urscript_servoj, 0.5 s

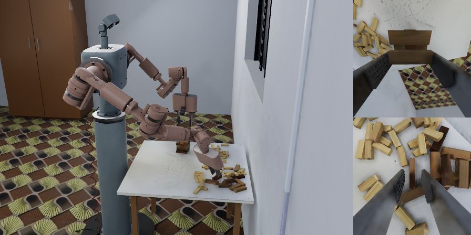R joints -31 78 15 -46 75 47 -23, 600 -149 45, 31 38 -87, 77 -64 0, 29. L joints -133 -86 153 -104 -43 116 27, 406 202 182, 1 0 -100, -97 24 0, 69. Camera 562 -1776 946, -10 93 -34, 99 10 0
servoj([-0.5365, 1.3543, 0.2590, -0.7993, 1.3014, 0.8144, -0.3978]) # right
rq_move(163) # right
servoj([-2.3173, -1.5069, 2.6630, -1.8072, -0.7567, 2.0270, 0.4765]) # left
rq_move(40) # left

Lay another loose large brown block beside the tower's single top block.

servoj([-0.5740, 1.4117, 0.2964, -0.6760, 1.3148, 0.7748, -0.4950]) # right
rq_move(184) # right
servoj([-2.2620, -1.5495, 2.6320, -1.7896, -0.6795, 2.0528, 0.5181]) # left
rq_move(63) # left
